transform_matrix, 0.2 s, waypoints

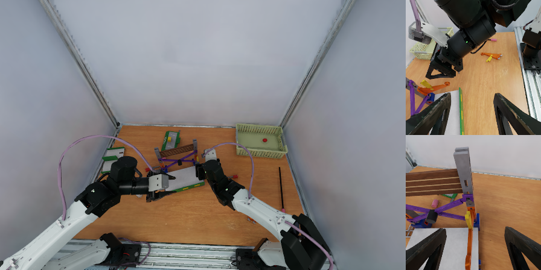R 353 -55 204, 83 34 -44, 33 -94 -10, 65. L 196 55 293, 23 -87 -44, -97 -17 -18, 49. Camera -51 -64 895, 63 2 -77, 3 -100 0
right matrix: 0.450 0.328 0.830 0.353 0.066 -0.940 0.335 -0.055 0.890 -0.096 -0.445 0.204; gripper: 0.065
left matrix: -0.086 -0.969 0.233 0.196 -0.468 -0.168 -0.868 0.055 0.880 -0.184 -0.439 0.293; gripper: 0.049

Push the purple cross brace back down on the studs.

right matrix: 0.358 0.503 0.787 0.330 0.044 -0.850 0.524 -0.095 0.933 -0.154 -0.326 0.328; gripper: 0.066
left matrix: 0.504 -0.762 0.407 0.253 -0.542 -0.646 -0.538 0.060 0.673 0.051 -0.738 0.220; gripper: 0.048
